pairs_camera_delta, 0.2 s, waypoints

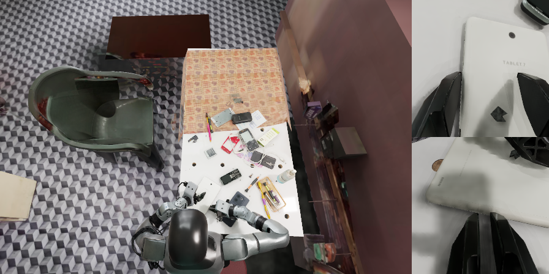R 30 354 1057, -83 5 56, 29 -82 49, 9. L -29 272 1083, 56 -25 79, 81 39 -44, 52. Camera 1122, 1 -39 -92

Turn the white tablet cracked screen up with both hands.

R: position x=-12 y=-9 z=+5 rotation rx=+0.4 ry=+2.2 rz=+5.0 grip=+1 | L: position x=+7 y=-6 z=+1 rotation rx=-1.6 ry=+6.0 rz=+8.5 grip=-1
